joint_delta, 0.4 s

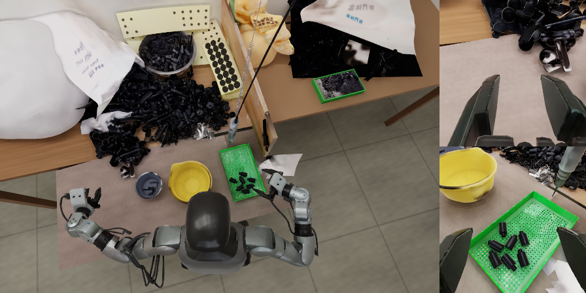R joints 7 -50 -30 -27 35 25 70, 215 -179 168, 44 78 -44, 87 -49 -1, 80. L joints 9 56 68 18 -12 39 -67, 173 477 143, 82 7 -57, 8 -100 0, 39. Camera 18 -8 1108, 34 -1 -94, 1 -100 1

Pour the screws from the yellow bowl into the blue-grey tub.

R512498495504494500502501 L500500500500500500500501
